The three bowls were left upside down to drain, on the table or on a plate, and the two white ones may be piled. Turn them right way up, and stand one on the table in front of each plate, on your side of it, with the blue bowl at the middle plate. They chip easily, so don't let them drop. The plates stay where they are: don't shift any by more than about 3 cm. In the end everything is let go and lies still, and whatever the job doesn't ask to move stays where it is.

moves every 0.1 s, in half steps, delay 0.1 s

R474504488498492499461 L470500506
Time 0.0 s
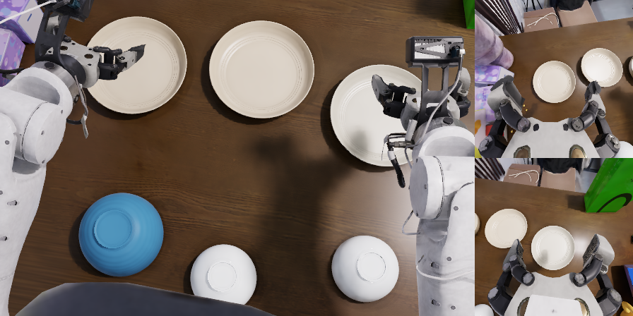C576 R568708334501556583600497501121e567702207 L448707351525559577595500469121e407699232

R448510476495486497462 L440500509
R413518461493476496474 L419500513
R394522449491470496493 L421502512
R382524444491468496500 L451502509
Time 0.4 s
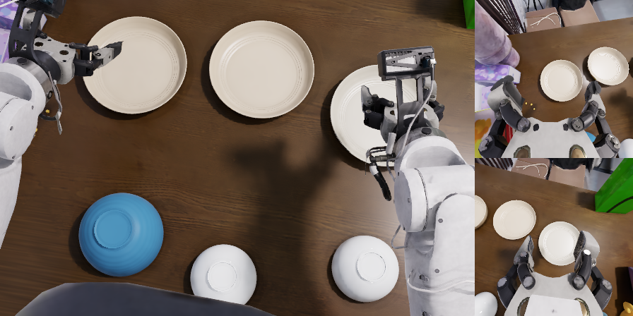C576 R553710327491560580599495516083e567703204 L436706353526558577595500469121e403698231

R382524442490466494500 L480502503
R380524442490466494500
R382522442490466494500
R380522442490466494500
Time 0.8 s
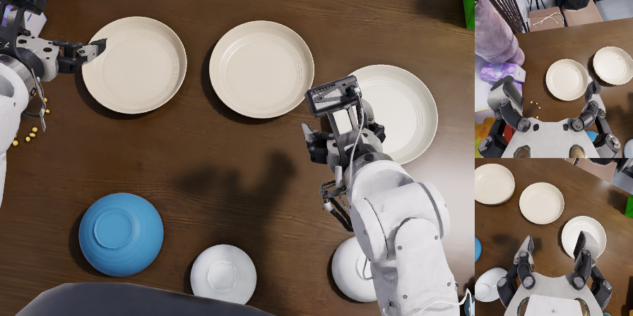C576 R529715315475566571592493539083e565704201 L433707354525558577595500469121e401697231

R380522444490468494500
R380522444491468496500
R380520444491466496500
R382518444492466494500e490500523
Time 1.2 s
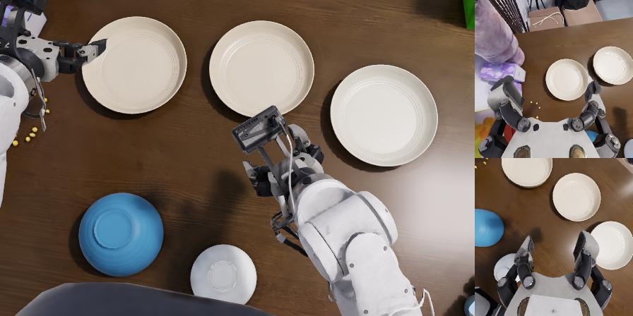C576 R505720304463572559580493559083e561705202 L433707354525559577595500469121e401697231

R380518444492466494500e487498530
R382520444490466494500
R382520444490466494500
R382520444491468496500
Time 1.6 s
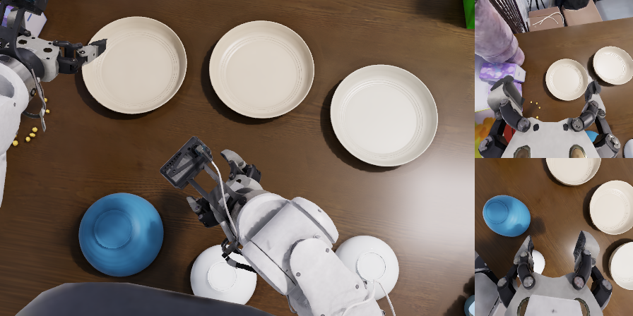C576 R482724293454577544564495577083e556705208 L433707354525559577595500469121e401697231

R382520444491468496500
R385520445490466494500e461490549
R385520445492466494500e459486556
R411516459494474493500
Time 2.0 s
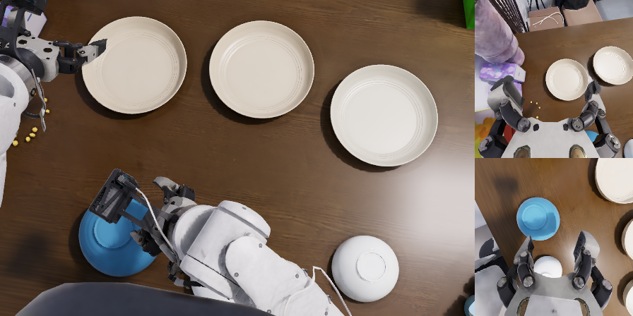C576 R458728281448581527544498590083e547704214 L433707354525559577595500469121e401697231

R427512465495480495500
R462506483498490499500
R488502493e502494514
Re509496510
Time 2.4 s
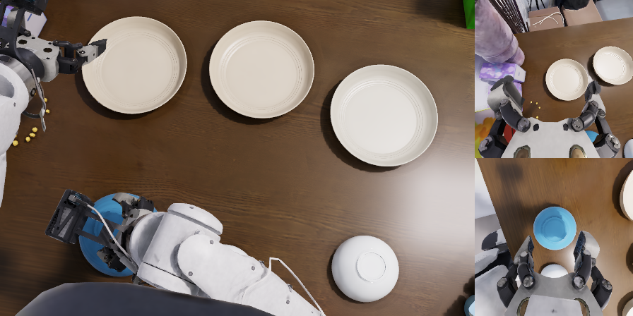C576 R449730277447582521537500593083e542703219 L433707354525559577595500469121e401697231

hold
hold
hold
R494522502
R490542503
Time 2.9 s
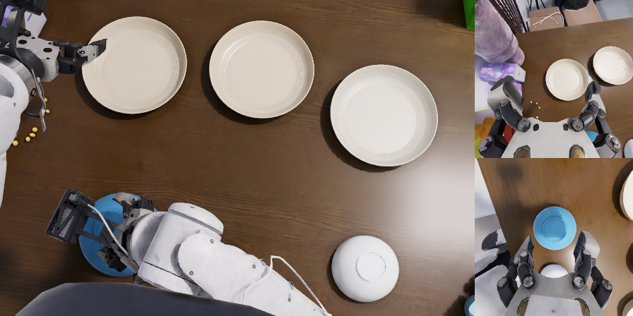C576 R448731278447582521537500593083e543703220 L433707354525559577595500469121e401697231

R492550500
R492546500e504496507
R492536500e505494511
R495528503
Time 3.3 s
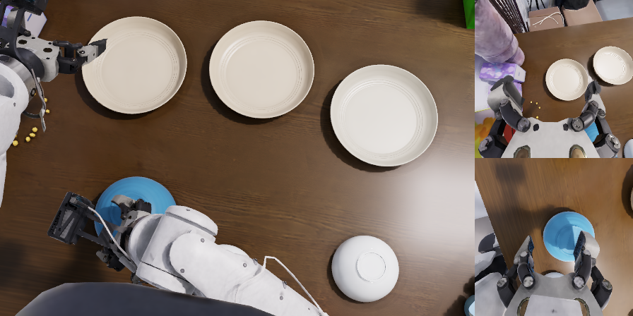C576 R446739278446582521536500593083e543703220 L433707354525559577595500469121e401697231

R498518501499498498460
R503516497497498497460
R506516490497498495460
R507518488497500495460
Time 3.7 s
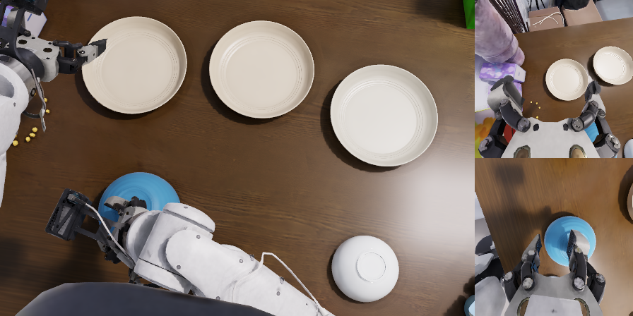C576 R445739280446581522536499593040e543702221 L433707354525559577595500469121e401697231

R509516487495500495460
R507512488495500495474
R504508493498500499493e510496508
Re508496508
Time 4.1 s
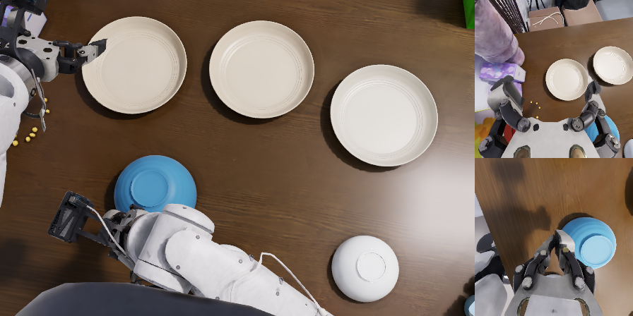C576 R446741278447582520536500593000e543702221 L433707354525559577595500469121e401697231

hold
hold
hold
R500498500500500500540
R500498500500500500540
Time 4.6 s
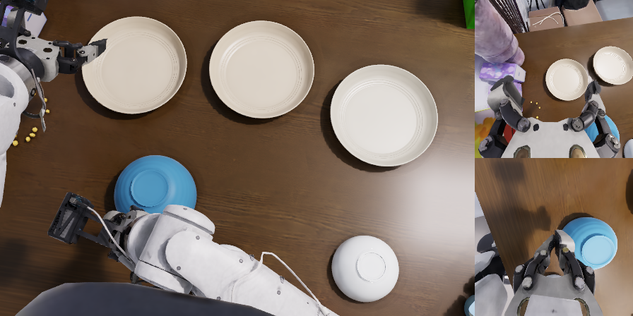C576 R446741278447582520536500593009e544702222 L433707354525559577595500469121e401697231

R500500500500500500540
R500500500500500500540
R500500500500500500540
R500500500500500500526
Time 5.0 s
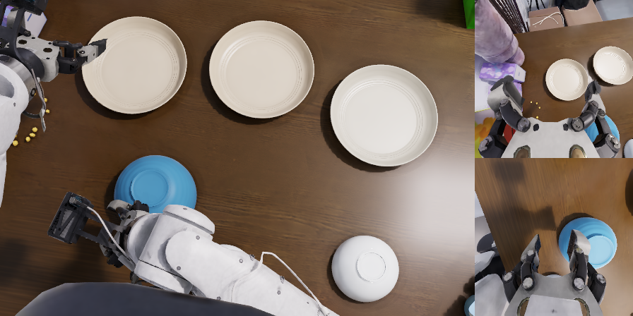C576 R446740278447582521536500593072e544702222 L433707354525559577595500469121e401697231

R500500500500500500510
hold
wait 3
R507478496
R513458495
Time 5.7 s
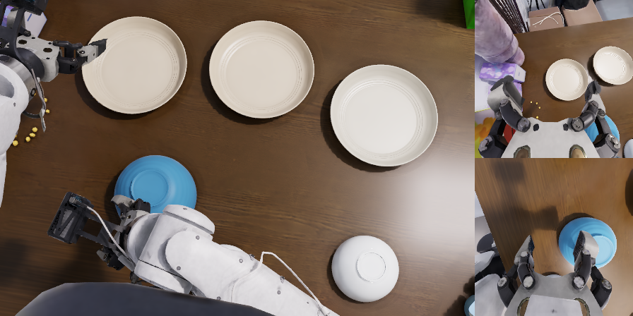C576 R447739277448583520536500593081e544702222 L433707354525559577595500469121e401697231

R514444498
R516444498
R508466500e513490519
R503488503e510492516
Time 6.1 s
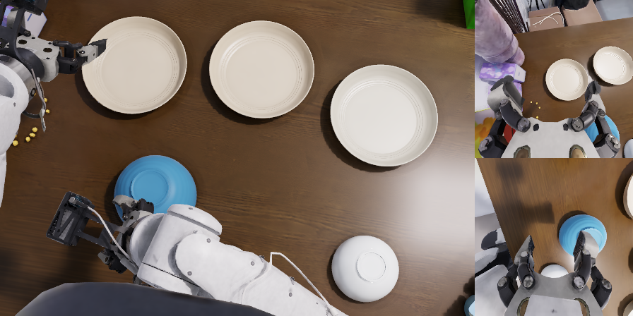C576 R449730276447582520536501593081e546701223 L433707354525559577595500469121e401697231

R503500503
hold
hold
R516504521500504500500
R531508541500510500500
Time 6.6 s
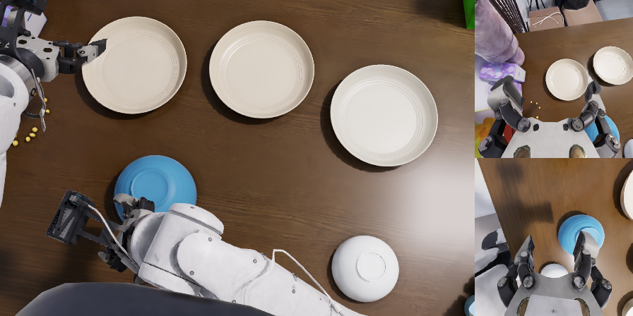C576 R450730277447582521537500593081e548700225 L433707354525559577595500469121e401697231

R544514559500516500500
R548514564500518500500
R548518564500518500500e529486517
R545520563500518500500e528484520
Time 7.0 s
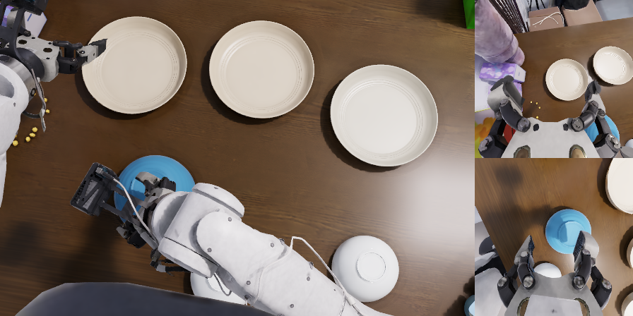C576 R458733289449582527547501588081e551699226 L433707354525559577595500469121e401697231

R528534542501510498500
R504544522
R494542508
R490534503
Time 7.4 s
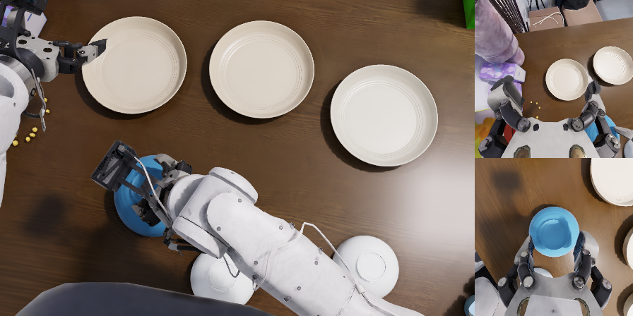C576 R461740296451582530551499586081e553698227 L433707354525559577595500469121e401697231

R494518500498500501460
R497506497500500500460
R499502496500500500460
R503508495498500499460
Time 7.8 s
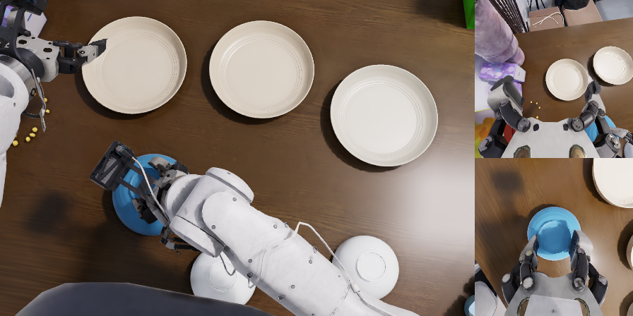C576 R460740296451582530551499586061e552698227 L433707354525559577595500469121e401697231

R503508495498500499460
R503506495498500499460
R503506495498500499460
R503506495
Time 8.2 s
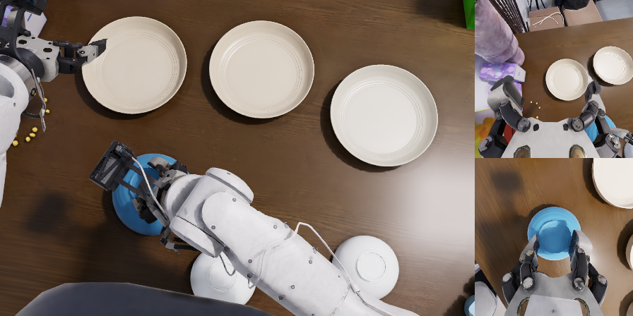C576 R460740296451582530551499586061e552698228 L433707354525559577595500469121e401697231

R503506495
R503506495
R503506495
R503506495
R503506495
R503506495
R503506495
R503506495
R503506495
R503506495
R503506495
R500478500
R497450503500498500490
R495420512503500505490
R496402517502504508490
R521416532493514522490 L512500497496500491460
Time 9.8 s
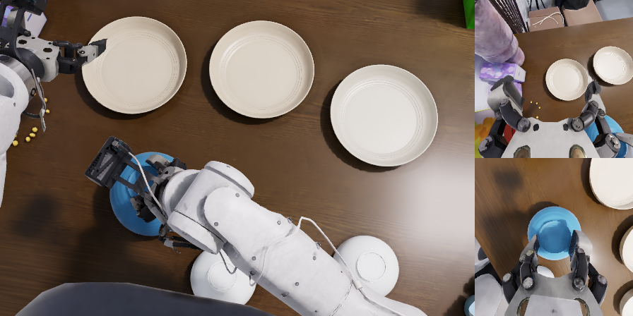C576 R461730296451582528552501586061e553697229 L433707354525559577595500469121e402697231

R540432550487522538490 L523500494491500482460
R564450562483530546490e549502481 L539498490484498469460
R567450561480532549490e544502478 L550496487479496458460
R573452566479534547490 L560496484477496452460
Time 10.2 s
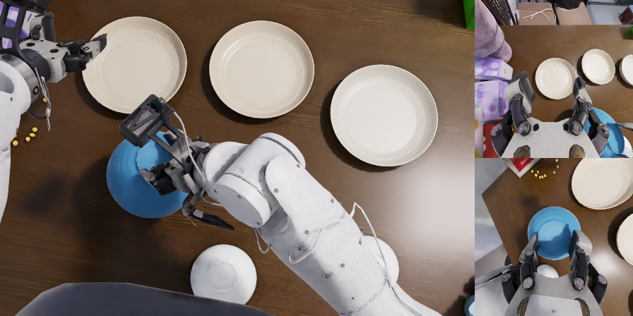C576 R470718305432568528561530574061e558697227 L441707351537560571593476471063e407698232

R571452566480534549490 L562496484475498453473
R570452562480532549490 L562498484475498451489
R572452564480532549490 L560496484475496451500
R570452564480532549490 L561498482475496451500
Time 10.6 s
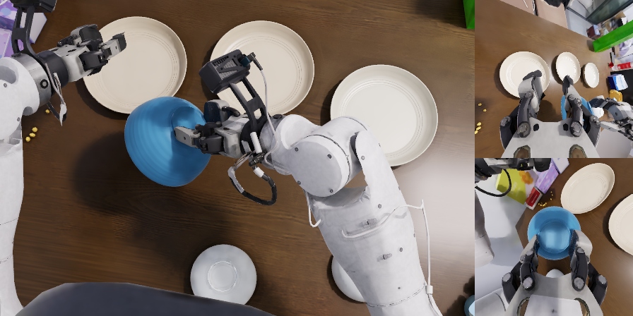C576 R484709317419547535558562553061e560699223 L455706347557555561578441480037e416700233

R570452564478534549490 L564496483475498451500e531502498
R570452562478534549490 L564498483473498451500e528502495
R570452562480532549490 L560502484473498451500
R570452562480532549490 L563500481475498451500
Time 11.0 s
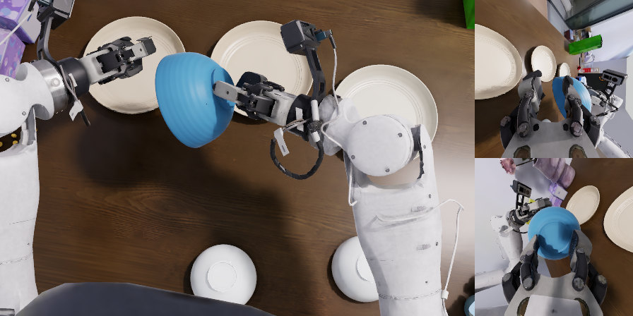C576 R497700329416524548541587528061e558700222 L468705343574541552551414495037e424700232

R570450562478532551490 L563500481475496451500
R569452559480532549490 L565500481472498449500
R566454557479530547490 L563502480472498449500e532500481
R553462546485524537490 L560502482473498453500e524502481
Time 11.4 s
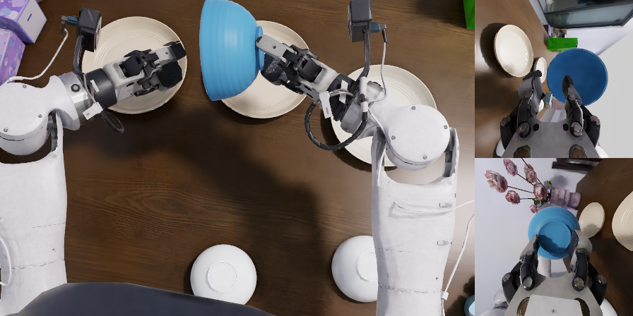C576 R510692340423505563512599506061e553700223 L481703340585520549516402512037e434700230

R541468537491518527490 L559508481474500457500
R522478519495510514490 L551504483481500466500
R508488508 L534504489485498475500
R503490503 L515502494493498487500e496502493
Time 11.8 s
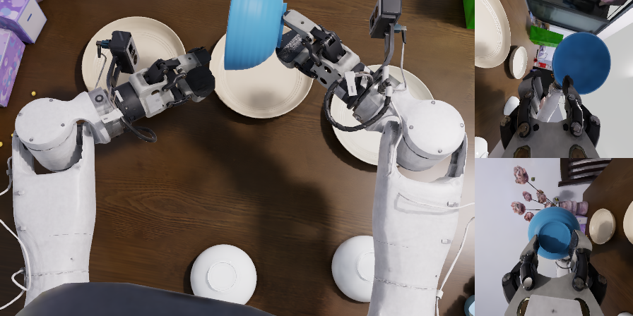C576 R515689345427500569501600500061e551700224 L491704337588505547492404525037e439700227

R503492503 L505504497e485504498
R503492503 L501506498
R503492503
R502494501
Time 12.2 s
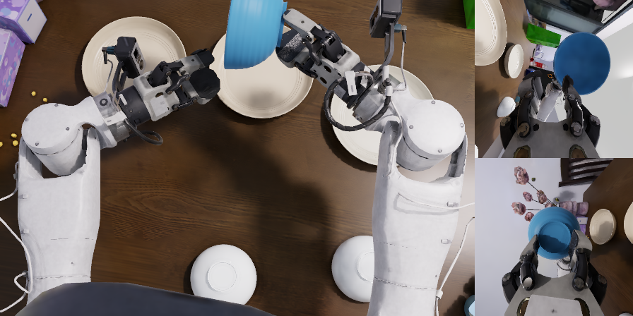C576 R515688345428500569500600501061e550700224 L491704336588504548490404526037e438700226

R502496501
hold
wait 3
L517500508
L531500517
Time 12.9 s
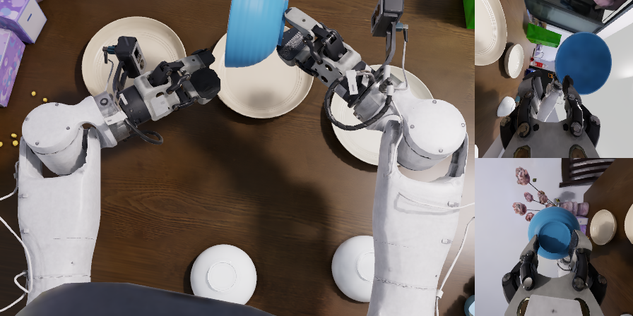C576 R516688345428500569501600501061e550700224 L492705337588505548490404527037e439700227

L542496520
L545494521500500500500e495496522
L545494521501498502500e491496521
L542500518
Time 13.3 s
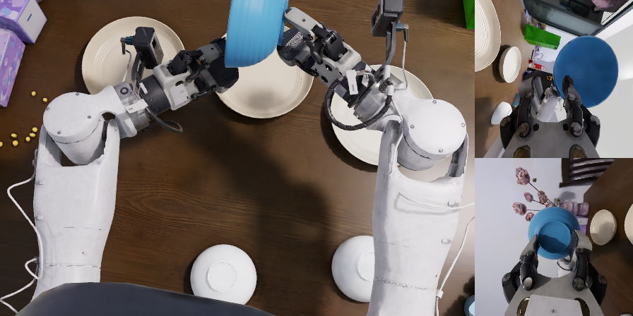C576 R516688345428500569501600501060e550700224 L500704342587505549491404527037e440699230

L525498510500500500463
L509496504500500500463
L502500499500500500477
L502502499500500500495
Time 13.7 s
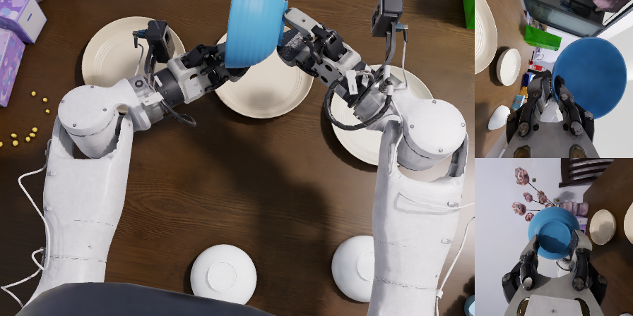C576 R516688345428500569501600501060e550700224 L503703343587505549491404527006e440698232

L502502499500500500495
L501502498500500500495
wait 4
R498500501500500500523
R500500500500500500523
R500500500500500500519
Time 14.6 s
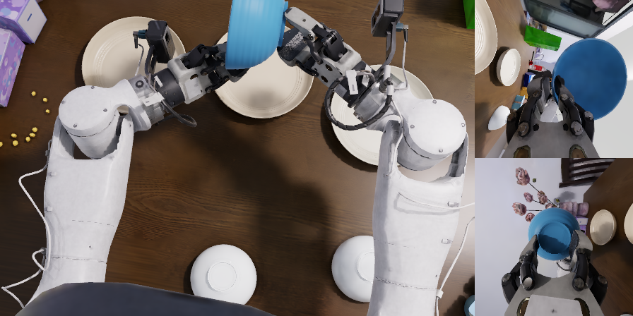C576 R516687345428499569500600501078e550700224 L504704343587506549491404527005e440698232

L499494504
L499494504
L499494502
hold
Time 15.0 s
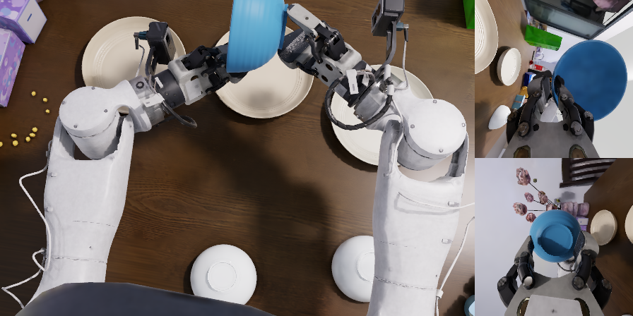C576 R516687345428499569500600501082e551700224 L504704343587505549491404527005e440698232

R526502489
R554502478
R592510457500500494486 L496506493503502512496
R607518441501498487486 L492512486507506521496e460510498
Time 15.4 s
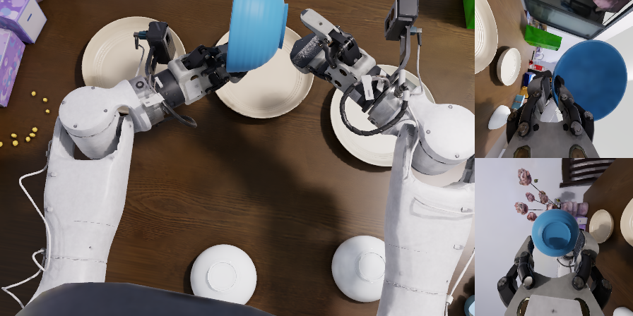C576 R524687340427500568502600502077e556701220 L503704343587508548494404526005e438699232

R585538420504492468491 L487520472513508536496e442514492
R550554406508486450500 L482530461517510549496
R530564399508484442500 L480528456520512555496
R527566398506484443500 L480528456520514555496
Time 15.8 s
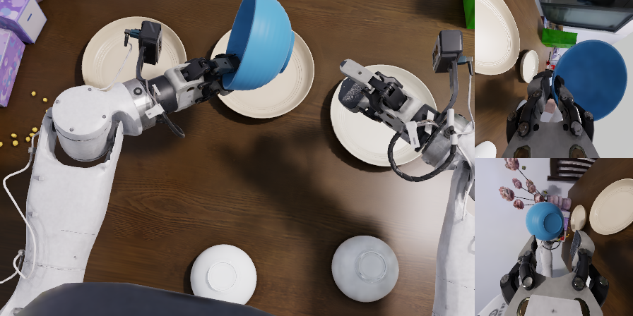C576 R538696323425519563531595508069e568701208 L500709337584530545526405515005e428701230

R525566396506482443500 L480530454520514555496
R527566396506482443500 L480530454520514555496
R527564396506484445500 L482528453520514555496
R529564395506484445500e559460402 L482528453520514555496
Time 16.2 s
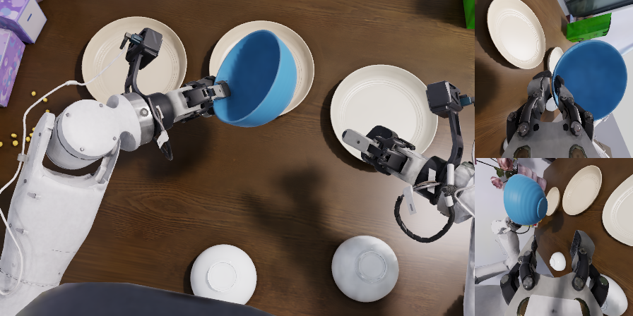C576 R543709303431546556565574519069e580697191 L495716328570555544562422498005e416701230

R527564396506482443500e557450401 L482528453520514555496
R528566394505482441500 L482528453520514555496
R526564394506482445500 L482526455520514555496
R526562394506482445500 L483526457520514555496
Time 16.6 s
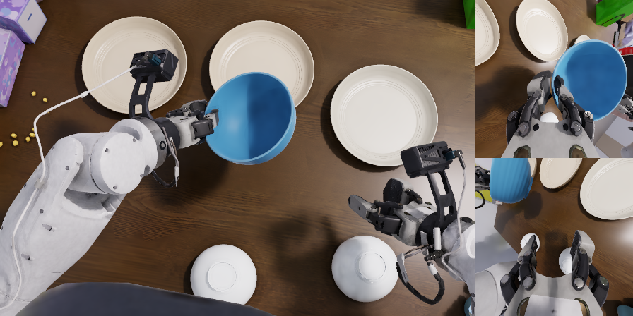C576 R550721283449568552586540532069e587689172 L489723319548573549587454483005e407699232

R525560396505484447500 L486534460517514551496e483490515
R521558397503484450500 L487542464516514545496e495496505
R514546418502488460500 L495566474508508525496
R506534436501490473500 L500586485503504510496
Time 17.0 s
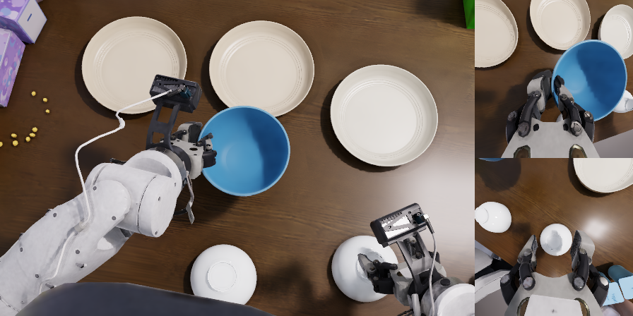C576 R555732265471581552591505542069e588680156 L487731314529578555595484472005e404697233

R502518467501494487500 L496582491
R498508486 L498560492
L499538498e513510478
L499530498e513508480
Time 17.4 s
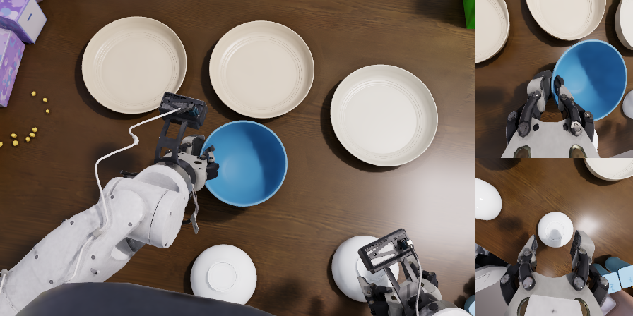C576 R555734261475582551590500544069e587676151 L486744313528579554595486471005e405699230

L498518499
L496508501
L497502503500498500532
L499500502500498500532
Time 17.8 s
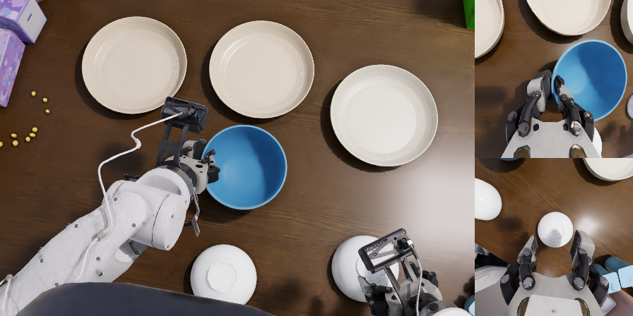C576 R556734261475582551590500544069e587676151 L486746312528579554595486472011e406700228

L498500501500500500524
L496502501500500500507
hold
hold
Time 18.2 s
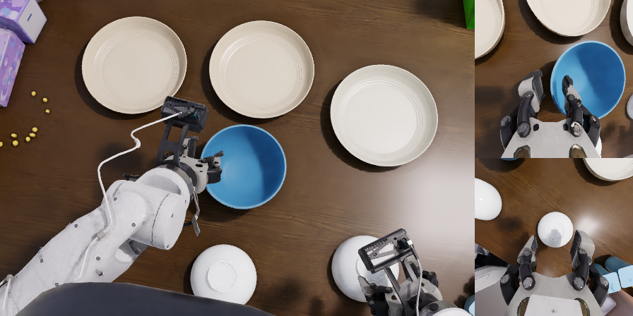C576 R556734261475582551590500544069e587676151 L486746313528579554595486472036e406700228

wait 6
R501520502 L499478498
R500540506500502500500 L499456498
R497548505 L502422499
R496544507498504501500 L501404498
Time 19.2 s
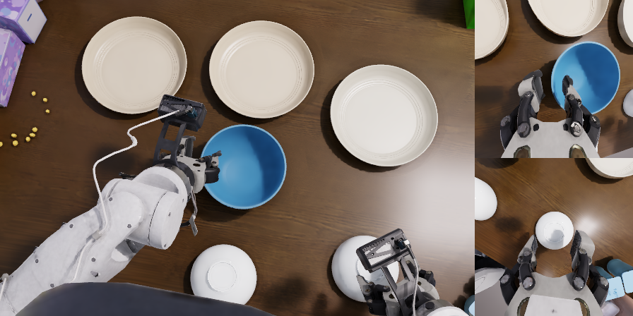C576 R556740262475582551590500544069e586678152 L485739311527580553595486473036e405699229

R496536507 L504412499
R496528507 L504430499e506496515
R497516505500500500460 L504462499e509502504
R499506502500500500460 L504484501
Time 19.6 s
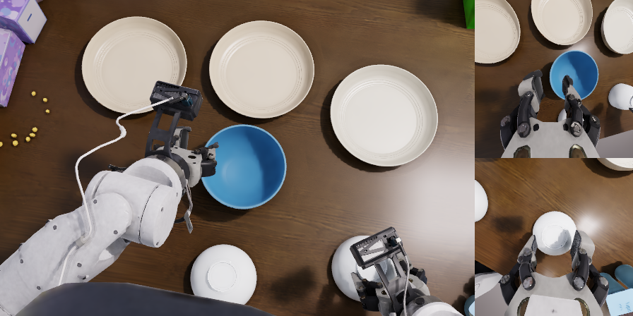C576 R555745263476582551590499543058e586680154 L485725311528580554595486472036e404698233

R500502500500502500460 L502496499
R500508494496502501460
R500506494496502501460
R500504494496500501460
